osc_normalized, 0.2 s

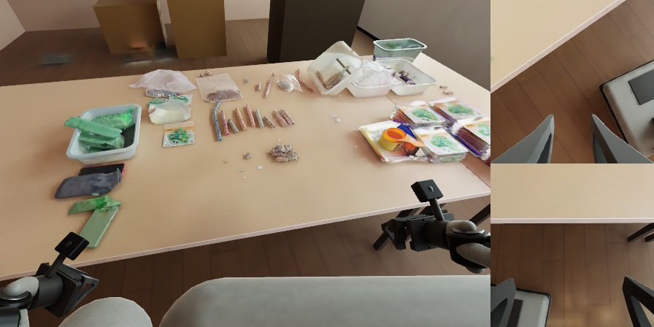R 365 -331 174, 64 10 -77, 18 -98 1, 89. L 260 420 116, 46 -22 -86, -42 -91 0, 32. Base. Camera 61 60 706, 70 -1 -72, -1 -100 0

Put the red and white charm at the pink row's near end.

[0.000, 0.000, 0.000, 0.000, 0.000, 0.000, -0.99, 0.000, 0.000, 0.000, 0.000, 0.000, 0.000, 0.28, 0.054, -0.027, 0.000]
